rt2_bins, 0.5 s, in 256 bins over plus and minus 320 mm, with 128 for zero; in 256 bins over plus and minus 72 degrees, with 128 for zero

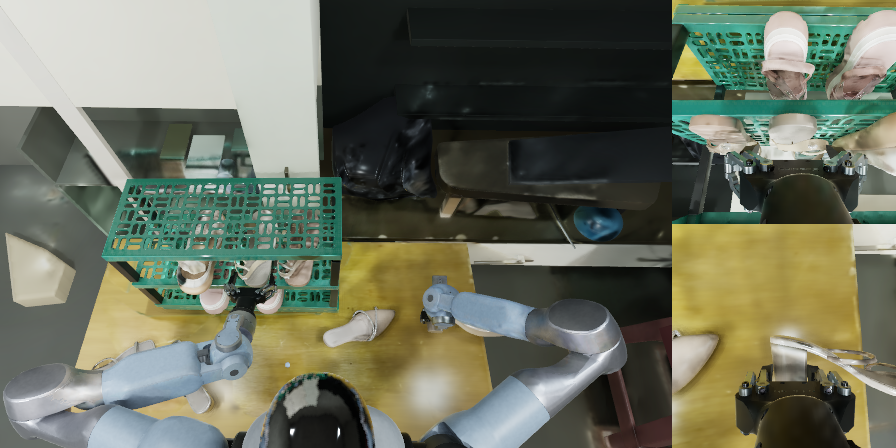R 391 -340 78, 10 -16 -98, -8 -99 15, 49. L 466 211 299, 88 0 -47, 0 100 0, 98. Camera 22 -17 1361, 49 0 -87, 1 -100 1

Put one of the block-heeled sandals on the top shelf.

0 128 128 130 128 128 128 241 128 128 128 128 128 128 17
